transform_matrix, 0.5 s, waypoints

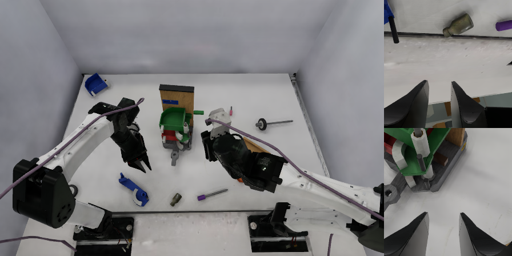R 234 -56 221, 83 37 -41, 41 -91 0, 26. L 174 154 143, -16 -32 -93, 38 -89 24, 20. Camera -109 9 852, 53 -2 -85, -2 -100 1
right matrix: 0.374 0.413 0.831 0.234 0.174 -0.911 0.374 -0.056 0.911 0.004 -0.412 0.221; gripper: 0.026
left matrix: 0.912 0.380 -0.156 0.174 0.318 -0.893 -0.319 0.154 -0.261 0.242 -0.935 0.143; gripper: 0.020

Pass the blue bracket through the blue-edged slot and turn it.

right matrix: 0.375 0.412 0.831 0.235 0.150 -0.911 0.384 -0.052 0.915 -0.020 -0.403 0.233
left matrix: 0.941 0.284 -0.182 0.118 0.288 -0.958 -0.001 0.164 -0.175 -0.051 -0.983 0.110
